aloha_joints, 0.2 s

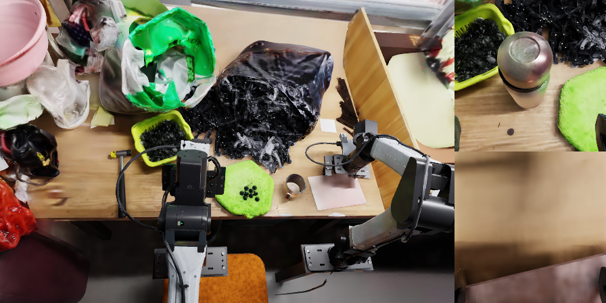R joints -13 92 49 -40 1 -8, 272 -285 15, 12 -4 -99, -10 -99 3, 98. L joints -3 32 48 -59 0 0, 191 207 216, 73 -4 -68, -6 -100 0, 97. Camera -110 200 854, 48 -10 -87, -4 -99 9
[-0.057, 0.552, 0.842, -1.031, 0.005, 0.005, 0.99, -0.235, 1.601, 0.858, -0.699, 0.011, -0.132, 0.99]

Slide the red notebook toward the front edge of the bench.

[-0.052, 0.551, 0.848, -1.031, 0.010, 0.003, 1.00, -0.241, 1.599, 0.837, -0.716, 0.010, -0.157, 1.00]
